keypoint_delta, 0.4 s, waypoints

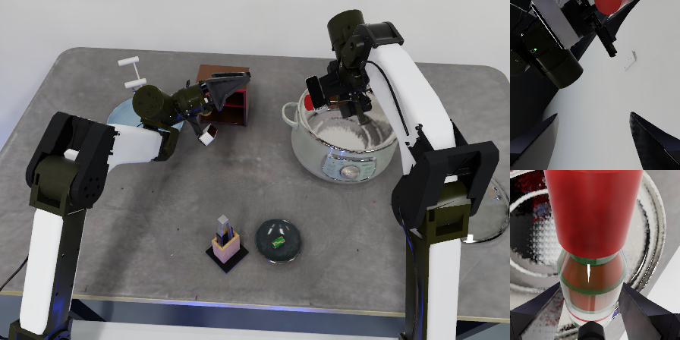R 204 550 587, 12 89 44, -26 -40 88, 42. L -15 478 567, 92 -34 20, 1 54 84, 55. Camera 726, 1 81 58, 100 -1 0

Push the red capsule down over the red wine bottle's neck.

R512519509542467541554506465 L500500500500502504500498496
